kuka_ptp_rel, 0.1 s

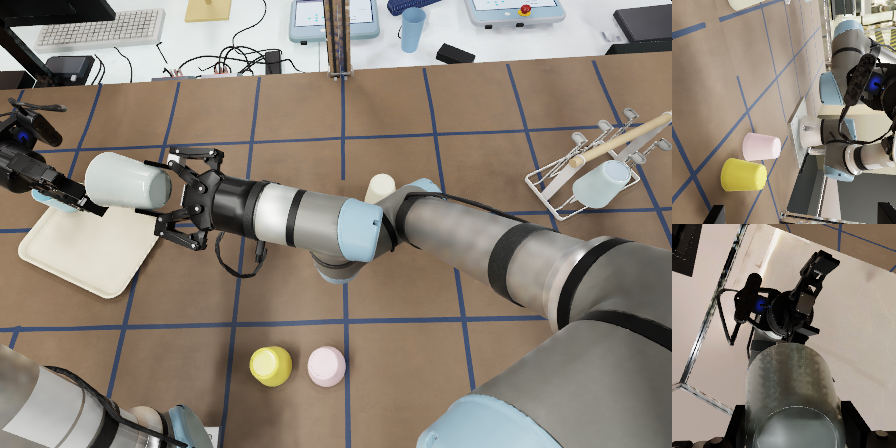R joints 121 -57 102 -226 -45 155, 442 257 370, 26 97 0, -87 24 -42, 62. L joints -53 -118 -79 -142 62 81, 471 398 275, -35 -88 -32, -15 -29 95, 87. Camera 181 -22 795, 42 4 -91, -2 -100 -5

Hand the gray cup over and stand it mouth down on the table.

R: GRIP(21.1)
L: PTP_REL {A1 -0.07, A2 -0.42, A3 0.05, A4 5.67, A5 2.36, A6 -2.15}
L: GRIP(87.8)
